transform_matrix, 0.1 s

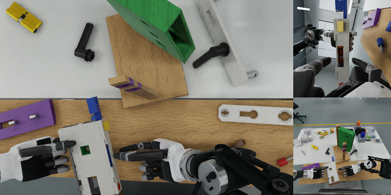R 244 40 135, -12 99 2, 17 4 -99, 38, tips -3 107 205, -4 165 212, -13 120 143, -34 125 144, -52 130 146. L 255 135 141, 39 -92 -1, 15 7 -99, 26, tips 11 112 206, 12 159 211, 20 119 144, 41 125 145, 59 131 146. Camera 317 -162 859, 6 22 -97, 12 -97 -21
right matrix: 0.978 0.166 -0.123 0.244 0.117 0.042 0.992 0.040 0.170 -0.985 0.022 0.135; gripper: 0.038; thumb: -0.003 0.107 0.205; index: -0.004 0.165 0.212; middle: -0.013 0.120 0.143; ring: -0.034 0.125 0.144; little: -0.052 0.130 0.146
left matrix: -0.910 0.152 0.386 0.255 -0.380 0.071 -0.922 0.135 -0.167 -0.986 -0.007 0.141; gripper: 0.026; thumb: 0.011 0.112 0.206; index: 0.012 0.159 0.211; middle: 0.020 0.119 0.144; ring: 0.041 0.125 0.145; little: 0.059 0.131 0.146

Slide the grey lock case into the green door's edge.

right matrix: 0.977 0.170 -0.126 0.243 0.120 0.046 0.992 0.058 0.174 -0.984 0.025 0.136; gripper: 0.045; index: -0.004 0.164 0.212
left matrix: -0.910 0.151 0.387 0.255 -0.380 0.070 -0.922 0.135 -0.167 -0.986 -0.006 0.141; gripper: 0.000; thumb: 0.011 0.111 0.206
